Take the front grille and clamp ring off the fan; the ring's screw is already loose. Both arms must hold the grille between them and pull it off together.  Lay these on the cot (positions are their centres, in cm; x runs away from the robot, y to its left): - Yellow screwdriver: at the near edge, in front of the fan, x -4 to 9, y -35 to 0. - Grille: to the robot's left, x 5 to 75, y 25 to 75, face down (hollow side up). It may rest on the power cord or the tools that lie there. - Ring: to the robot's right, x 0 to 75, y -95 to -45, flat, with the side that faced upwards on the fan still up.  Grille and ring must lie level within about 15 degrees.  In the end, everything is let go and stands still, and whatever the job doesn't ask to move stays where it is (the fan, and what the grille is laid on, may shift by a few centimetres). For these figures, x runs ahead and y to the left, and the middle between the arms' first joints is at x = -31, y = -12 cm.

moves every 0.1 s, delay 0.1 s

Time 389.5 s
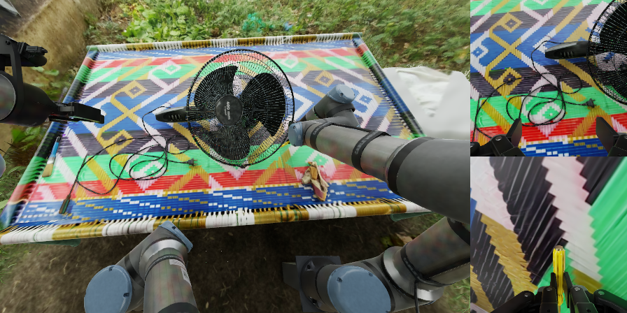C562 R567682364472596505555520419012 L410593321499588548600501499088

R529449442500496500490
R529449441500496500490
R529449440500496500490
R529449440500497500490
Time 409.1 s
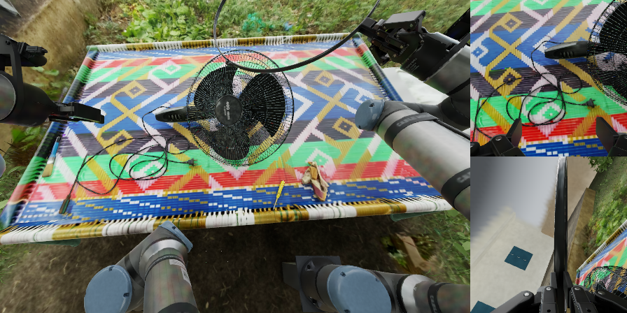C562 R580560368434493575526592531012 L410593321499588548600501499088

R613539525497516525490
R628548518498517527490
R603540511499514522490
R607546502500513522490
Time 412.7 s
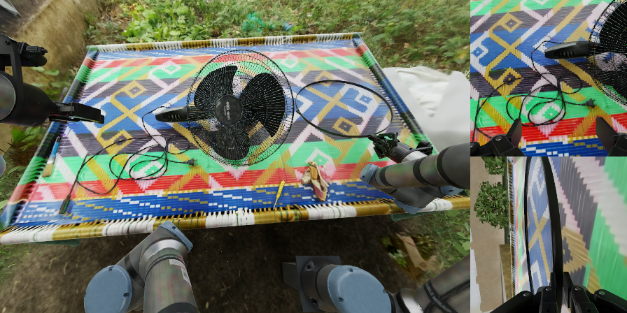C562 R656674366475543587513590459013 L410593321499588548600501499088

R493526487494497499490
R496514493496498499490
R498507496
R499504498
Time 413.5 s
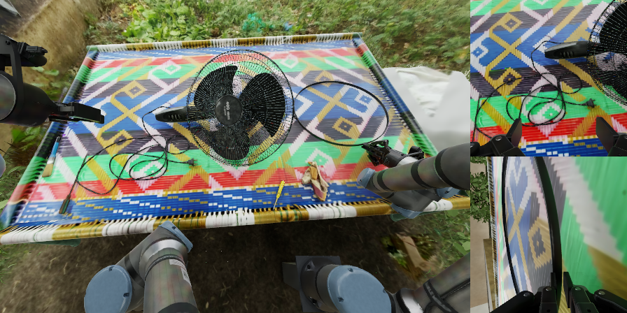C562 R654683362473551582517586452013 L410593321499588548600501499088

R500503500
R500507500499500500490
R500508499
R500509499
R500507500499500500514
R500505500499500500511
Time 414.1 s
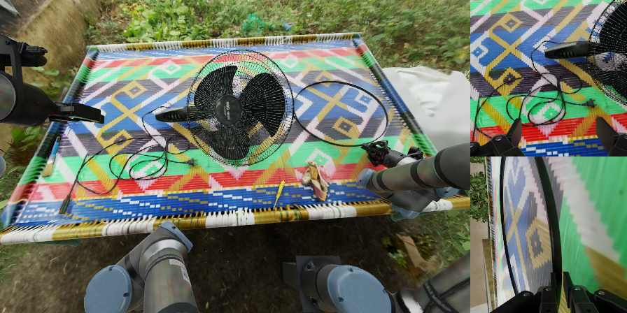C562 R654685362473551581517586452013 L410593321499588548600501499088

R500504500499500500511
R500503500500500500511
R499502500500500500505
hold
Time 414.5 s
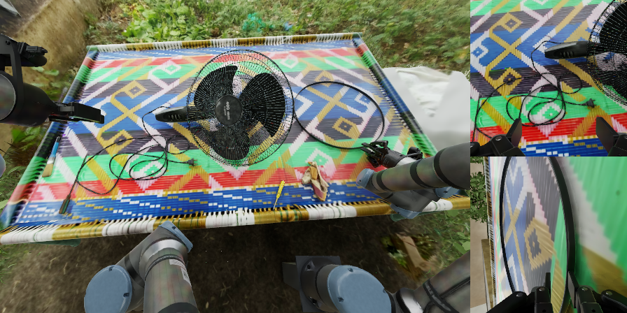C562 R654685362473552581517586451024 L410593321499588548600501499088

hold
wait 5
R503493489
R507484479
R508466476500500500513
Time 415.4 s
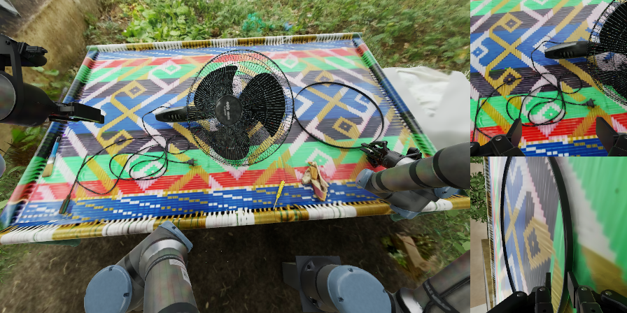C562 R654686362473552581517586451024 L410593321499588548600501499088

R509450476500500500513
R495437479501498498537
R481429481501497496537
R465427481502494492540
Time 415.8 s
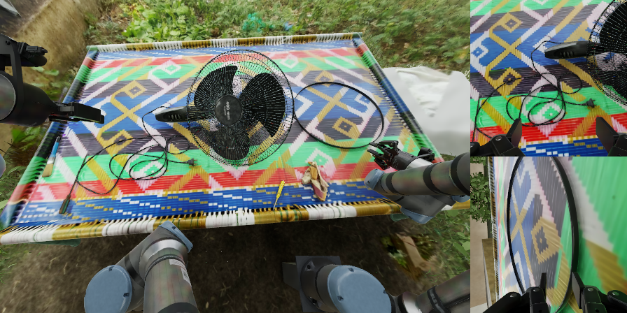C562 R655676356473552581517586451036 L410593321499588548600501499088

R453427480503491489540
R444429479504488486537
R455447483504490488527
R452449482504488487516
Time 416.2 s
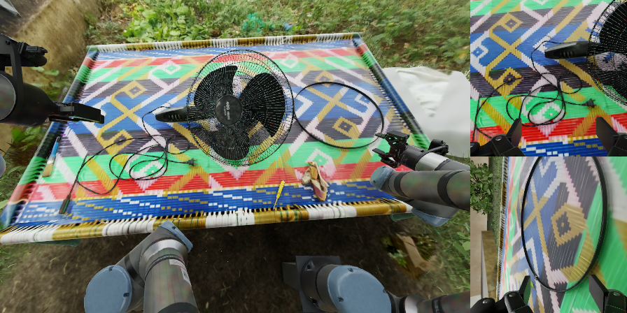C562 R645658352471552580527585455074 L410593321499588548600501499088

R449450481504487485511
R443447479505484483500
R436444477506482481500
R433443476506481479500
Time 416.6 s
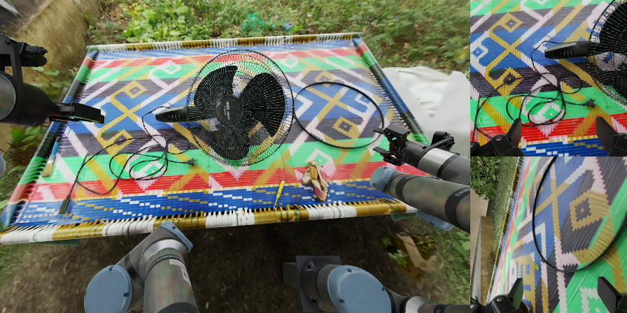C562 R633646347469553579542582461087 L410593321499588548600501499088

R448457481505485484500
R447457480505485483500
R445457480505484482500
R446459480505484482500
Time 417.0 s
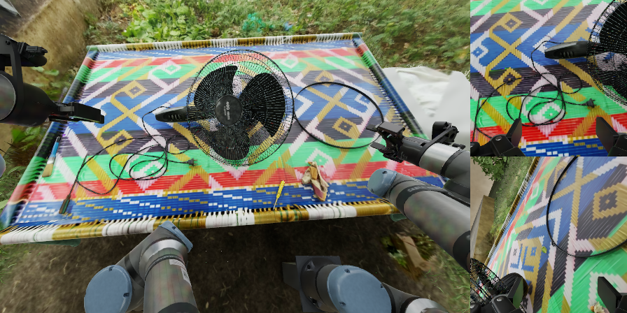C562 R618634342466554577559576472087 L410593321499588548600501499088

R448461481505485483500
R462471485504489487500
R475481490503493492500
R486489494502496495500
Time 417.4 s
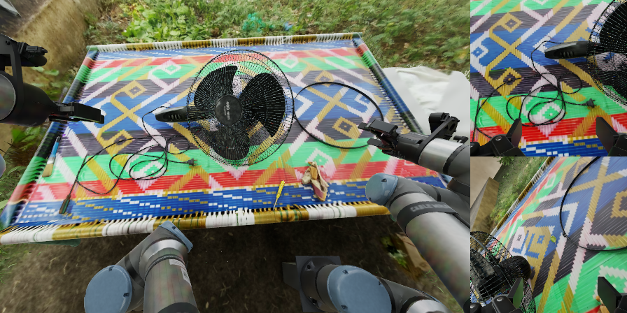C562 R606625338464556575571568483087 L410593321499588548600501499088

R493494497501498498500
R497497498
R499498499
hold
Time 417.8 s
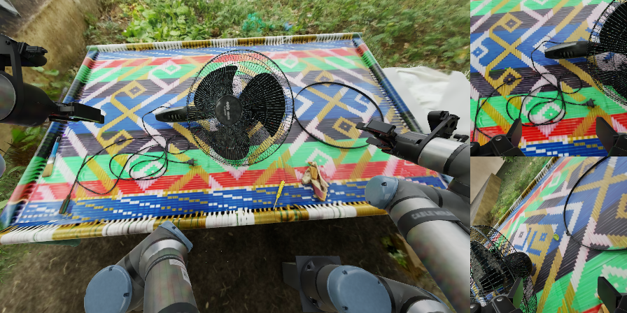C562 R604623337464556575573567485087 L410593321499588548600501499088

hold
R496501502500499499500
R485505509500497497500
R469511518500494494500
R449518528500491490500
R428524535500488487500
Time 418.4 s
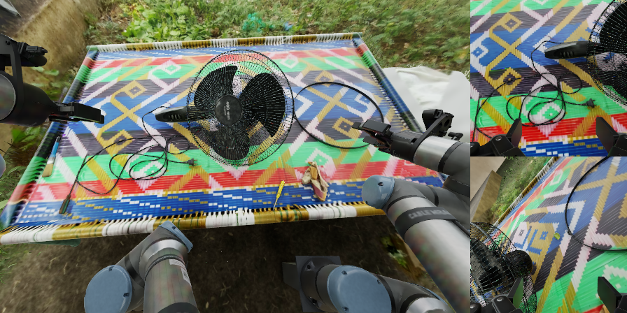C562 R601624339464557574575565487087 L410593321499588548600501499088

R410526539501486484500
R395527537503484482500
R386524532505484482500
R384521525507484483500
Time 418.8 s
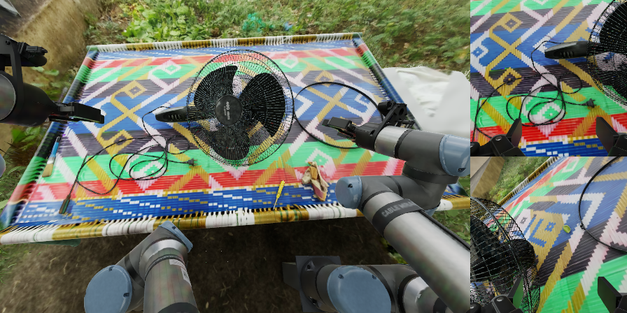C562 R581630348463561570584555497087 L410593321499588548600501499088

R390516516508485486500
R404512509508487488500
R427508504506490492500
R452505501504494495500
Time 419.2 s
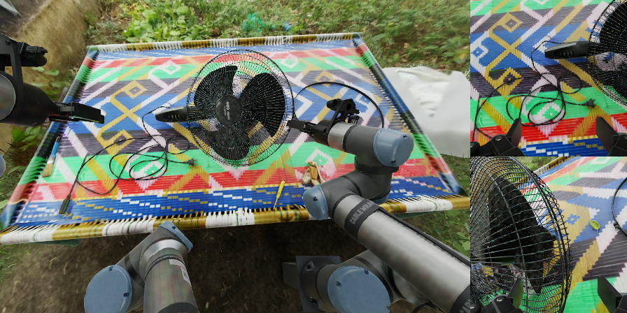C562 R554635352462562569589544511087 L410593321499588548600501499088

R472503500502497497500
R486501499
R494500500
R497500500
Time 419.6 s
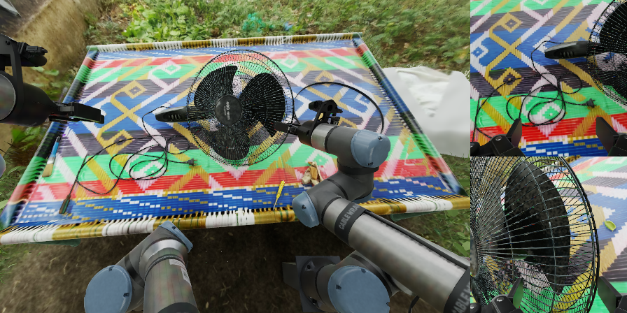C562 R545636352461561569590540515087 L410593321499588548600501499088

hold
hold
L501502504500501499500
L504506514500505496500
L509513530499512492500
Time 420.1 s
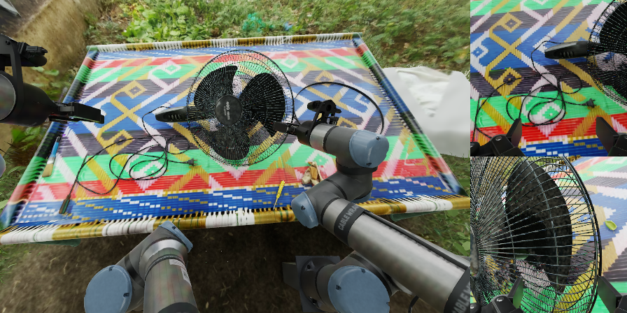C562 R545636352461561569590540515087 L410593321500588548600501499088

L515522549499519487500
L523531568499526482500
L531542583500531477500
L540553595501534473500
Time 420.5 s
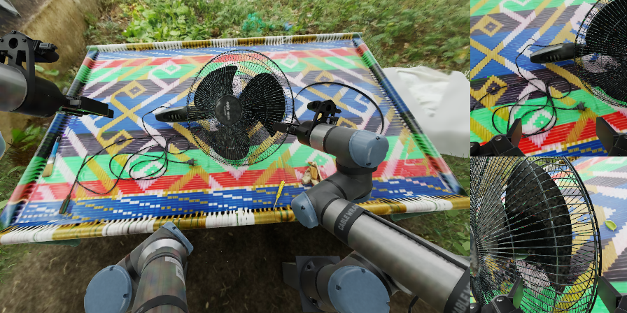C562 R545636352461561569590540515087 L414598332515588546599491485088

L549563602502536469500
L541551579502527475500
L547558579503526474500
L552565578503525472500
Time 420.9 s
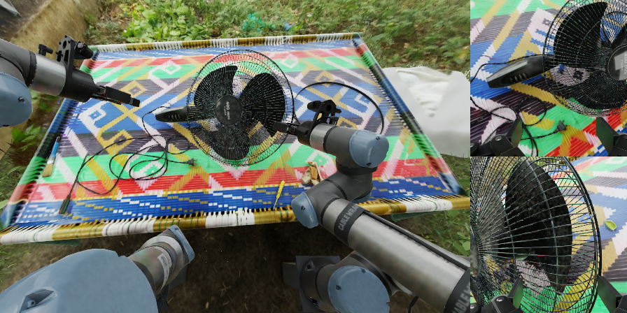C562 R545636352461561569590540515087 L423611354546580538586470459088

L559575581504525470500
L548561563503519476500
L551565559504517476500
L550566553503514477500
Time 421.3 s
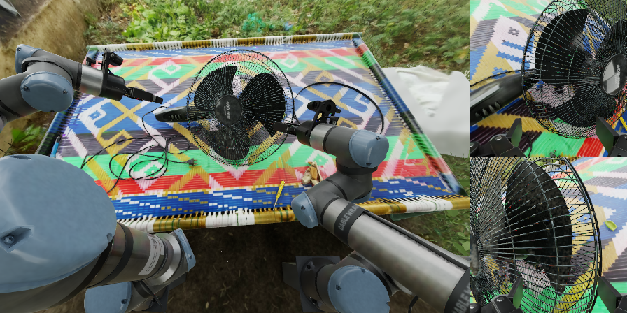C562 R545636352461561569590540515087 L435626372570566529568454443088

L551567549503513478500
L546562542503510480500
L537550531502507484500
L524534520502504490500
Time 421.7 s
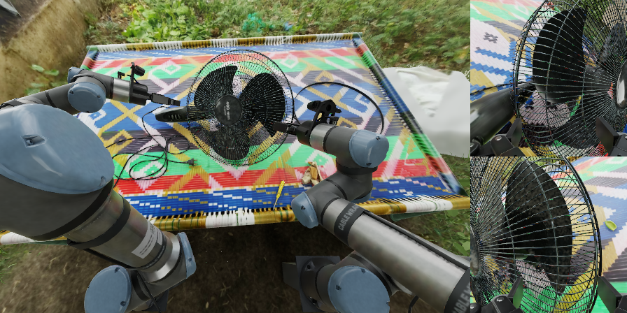C562 R545636352461561569590540515087 L447641384583551522551444435088

L514520512501503494500
L507510506501501497500
L504505503
L502502502
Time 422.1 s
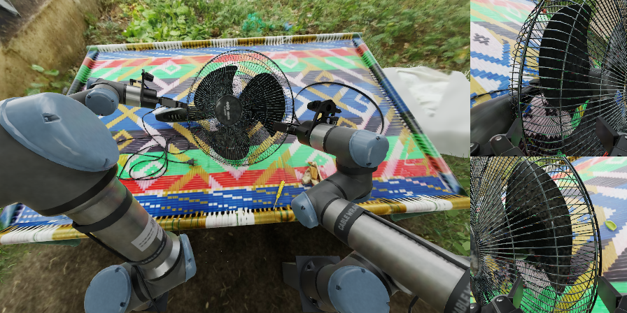C562 R545636352461561569590540515087 L451648388587545520546442433088

hold
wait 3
R499501501 L503502500
R499502501 L504502499
R498503502 L505502499
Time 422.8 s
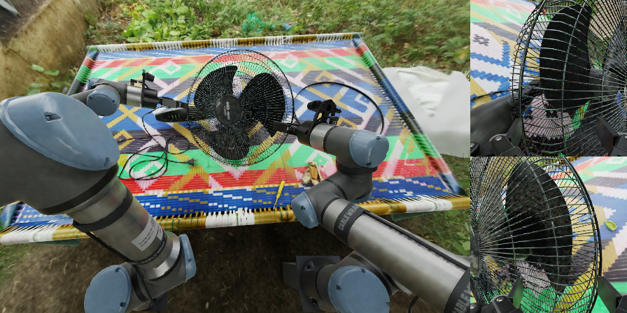C562 R545636352461561569590540515087 L452648388587545520546442433088

R497504502 L506502499
R497504502 L506502499
R497504502 L505502500
R497503502 L505501500
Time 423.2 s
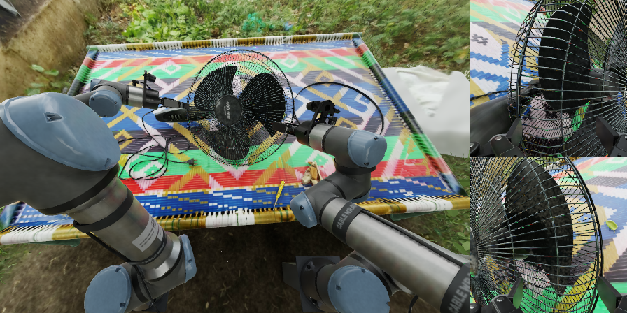C562 R544636353461561569590540515087 L453649388587545520546442433088

R497503503 L504501500
R497503503 L504501500
R497502503 L504501499
R497502503 L504501499
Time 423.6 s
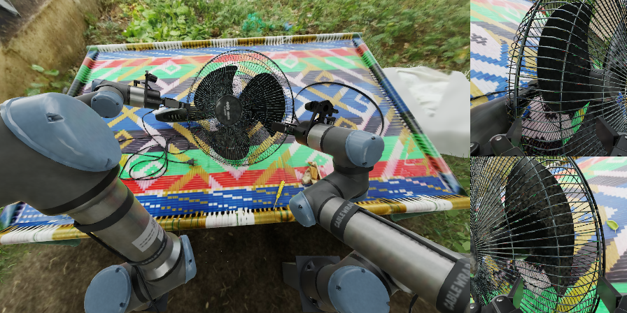C562 R544637353461561569590540515087 L454649388587545520546442433088

R497502503 L504501499
R497502502 L504501499
R497502502 L504500499
R497501502 L504500499
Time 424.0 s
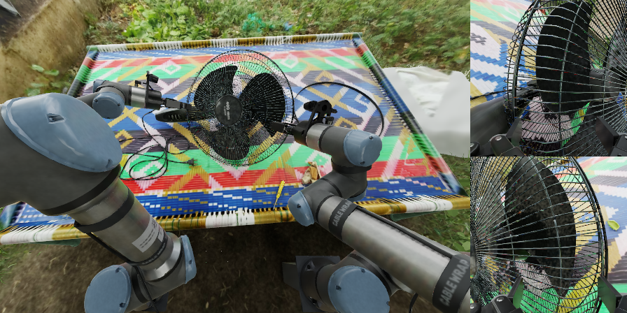C562 R543637354461561569590540515087 L455649388587545520546442433088

R497501502 L503499499
R497501502 L503499499
R497501501 L503498499
R497501501 L503498499
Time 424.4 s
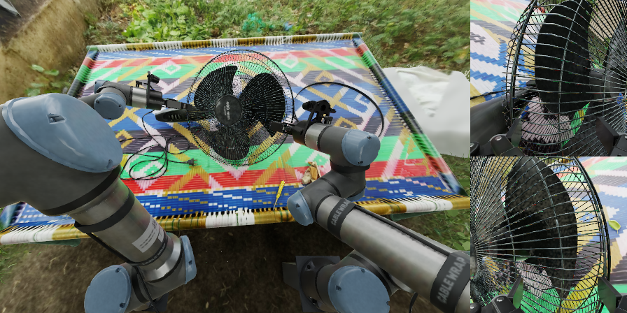C562 R542638354461561569590540515087 L456649388587545520546442433088

R498500501 L502498499
R498500501 L502498499
L501498499
L501498499
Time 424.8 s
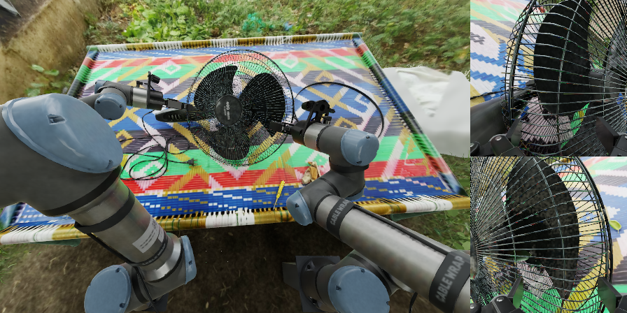C562 R542638354462561569590540515088 L456649387587545520546442433088

L501498499
L501498499
L501498499
L501498499
L501498499
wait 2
R498500500 L501498499
R497500501 L502498499
R497500500 L502497499
R497499500 L502497499
R497498499 L501495498
R496497499 L501494498
R496495498 L501493497
R495494497 L500493496
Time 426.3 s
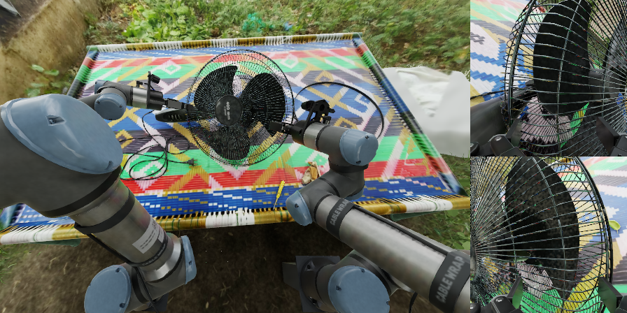C562 R542638355462561569591540514088 L456649387587545520546442433088

R495493496 L500492496
R500500500 L500500500
R500500500
R502502500
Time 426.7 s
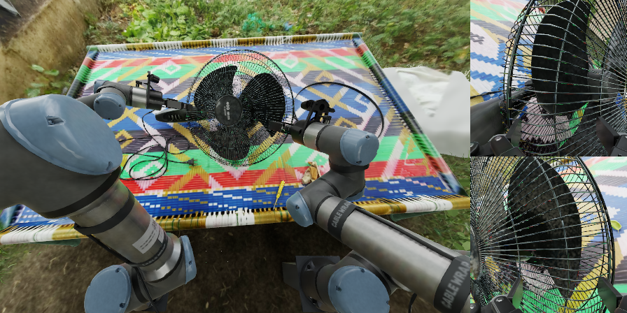C562 R541637354462561569591540515088 L456649387587545520546442433088

R502502500
R502502499
R502502499
R501502499
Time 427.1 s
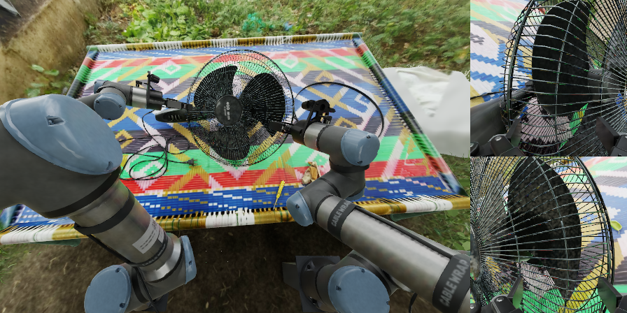C562 R542637354461561569590540515088 L456649387587545520546442433088

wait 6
R500501501 L501500500499501500500
R499501501
R499501501 L502500500
L502500500
L502499499
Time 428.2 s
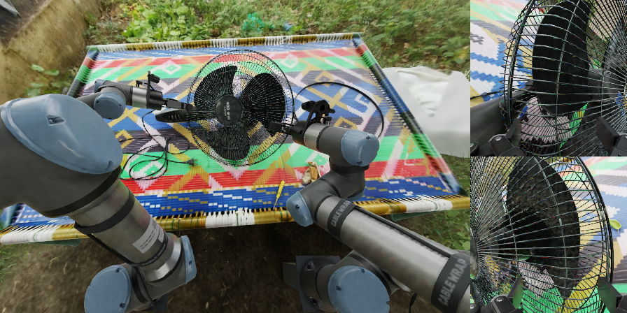C562 R542638354461561569590540515088 L456649387587545520545442433088

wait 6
R498500501
R498500501 L502499499
R498499501 L502499499
R498498500 L502498499
R497497499 L501497498
R497496499 L501495498
R496495498 L501494497
R496494497 L500493496
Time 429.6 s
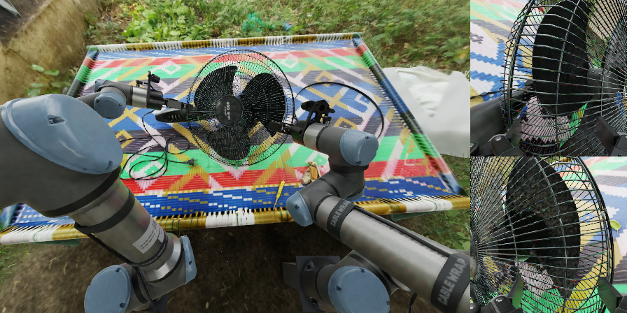C562 R542638354462561569591540515088 L457649387587545519545441433088

R495492497 L499492496
R495491496 L499491495
R500500500500500500500 L500500500
R500500500
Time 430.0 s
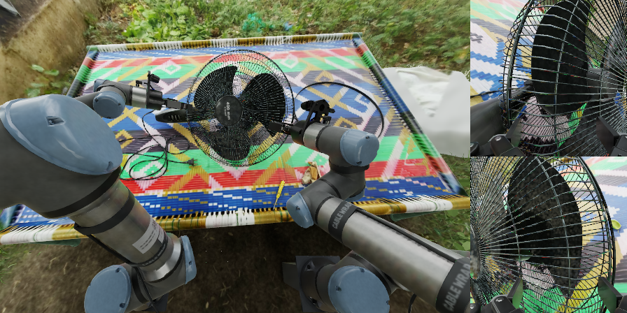C562 R541637353462562569591540515088 L456648386587545519545441433088

hold
R501501500
R502500499
R502500499
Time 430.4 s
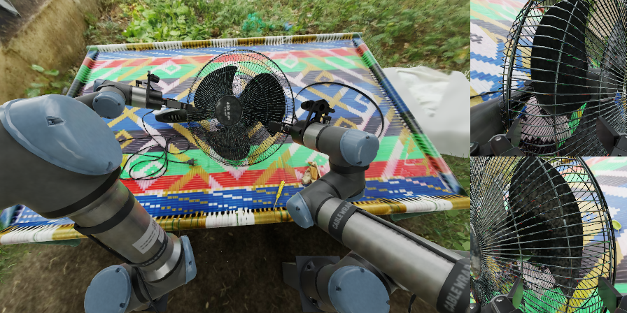C562 R541637353462561569591540515088 L456648387587545519545442432088

R502500499
hold
hold
hold
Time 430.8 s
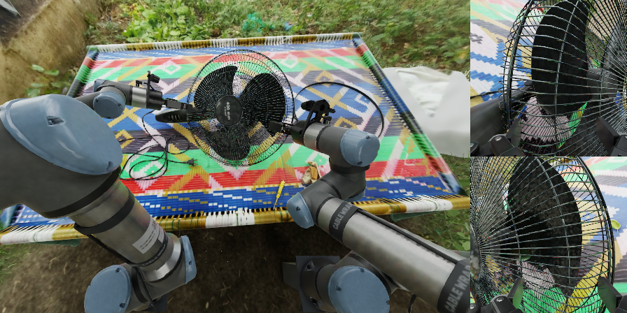C562 R542637353462562569591540514088 L456649387587545519545441433088

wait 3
R500501500 L499500500
R501501500 L498500501
R502502500501500501500 L498500501
R502502501 L498500502
R502503502 L498500502
R502503502 L499500502
R501503502 L499500502
R500502502 L500500501
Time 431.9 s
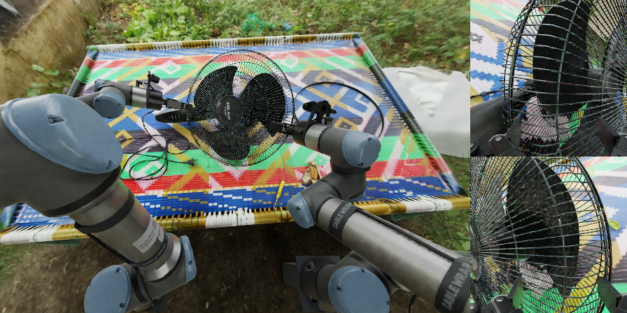C562 R542637353462561569590540515088 L456649387587545519545441433088

R499501502
R498501502 L501499501
R498501502 L502499500
R497500502 L502499500
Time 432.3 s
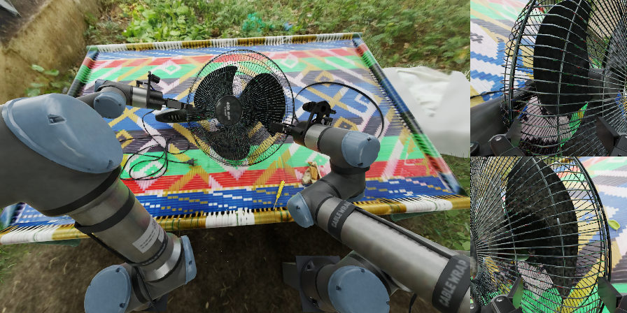C562 R542638354462561569590540515088 L456649387587545519545441433088

R497500502 L502499499
R497499502 L502499499
R498499501 L502499499
R498499501 L502499499
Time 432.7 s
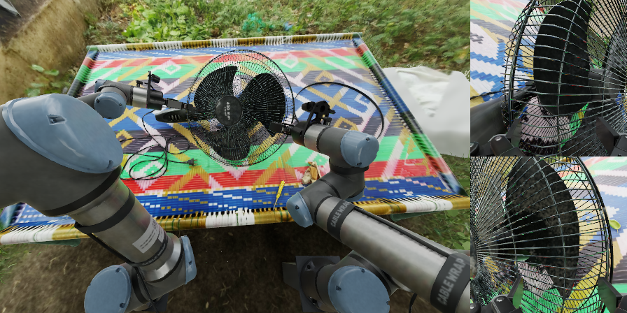C562 R542638354462561569590540515088 L457649387587545519545441433088

L502499499
L501499499
L501499499
L501499499
L501499499
L501499499
L501499499
L501499499
L501499499
R498499501 L501499498
R498499501 L501499498
R498499501 L501498498
R497499501 L501498498
R497498500 L501497498
R497498500 L501497498
R497497499 L500496497
R496496499 L500496497
R496496499 L500495497
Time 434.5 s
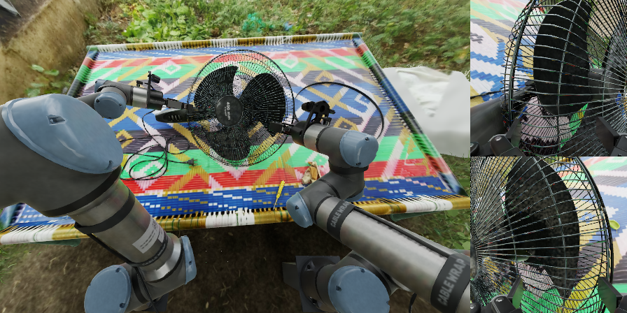C562 R542638354462561570591540514088 L457649387587545519545441433088

R496496499 L500495498
R496495499 L500495498
R496495499 L500494498
R496494499 L499494498
